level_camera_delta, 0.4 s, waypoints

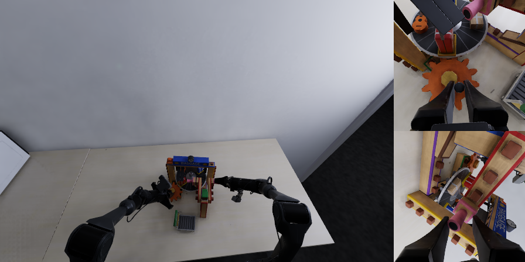R 135 831 424, -87 39 31, -48 -82 -32, 33. L -120 875 373, 49 76 43, 66 -1 -75, 15. Camera 971, 2 72 69, 100 -2 0

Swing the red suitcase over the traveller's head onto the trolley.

R501501499500500500501 L496502501500498501496
